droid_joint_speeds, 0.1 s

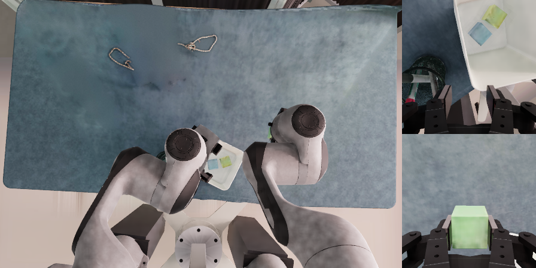R joints 0 -1 7 -142 -1 141 58, 471 -196 169, 1 -2 -100, -100 9 -1, 33. L joints -12 -14 -17 -148 -14 127 -33, 334 43 201, -17 -5 -98, -51 -85 13, 39. Camera 365 20 1170, 8 1 -100, 12 -99 0

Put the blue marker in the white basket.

[0.13, -0.31, 0.12, -0.15, 0.06, -0.15, -0.17, 1.00, 0.14, -0.18, 0.13, -0.19, -0.23, -0.03, -0.27, 0.53]
